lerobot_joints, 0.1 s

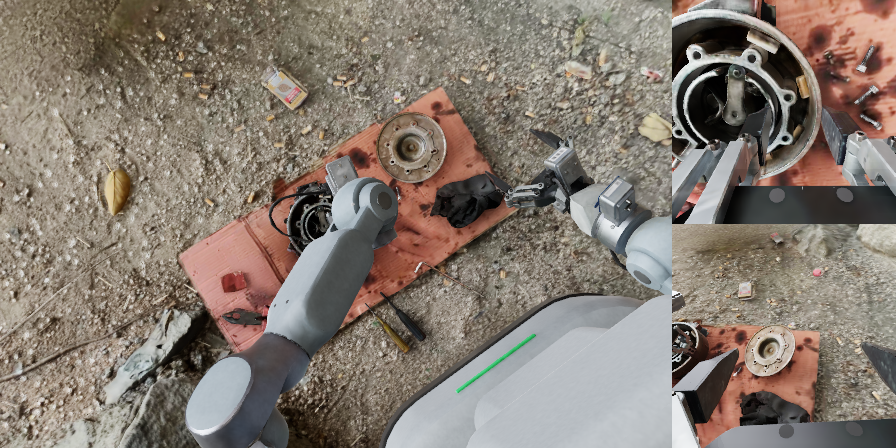R joints -114 74 29 123 11 -13 3, 308 -220 255, 82 10 -56, 12 -99 1, 101. L joints 20 -69 60 -75 -114 29 -57, 394 40 55, 12 0 -99, -19 -98 -3, 40. Camera 281 149 1283, 9 -7 -99, -58 -81 0
{"right_j1.pos": -113.9, "right_j2.pos": 73.5, "right_j3.pos": 28.6, "right_j4.pos": 122.7, "right_j5.pos": 11.4, "right_j6.pos": -13.5, "right_j7.pos": 2.6, "right_grip.pos": 100, "left_j1.pos": 19.7, "left_j2.pos": -69.1, "left_j3.pos": 60.4, "left_j4.pos": -74.6, "left_j5.pos": -113.5, "left_j6.pos": 28.8, "left_j7.pos": -56.6, "left_grip.pos": 40}

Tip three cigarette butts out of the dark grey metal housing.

{"right_j1.pos": -113.9, "right_j2.pos": 73.5, "right_j3.pos": 28.6, "right_j4.pos": 122.7, "right_j5.pos": 11.4, "right_j6.pos": -13.5, "right_j7.pos": 2.6, "right_grip.pos": 100, "left_j1.pos": 16.8, "left_j2.pos": -63.9, "left_j3.pos": 62.6, "left_j4.pos": -77.8, "left_j5.pos": -115.2, "left_j6.pos": 29.3, "left_j7.pos": -47.9, "left_grip.pos": 0}
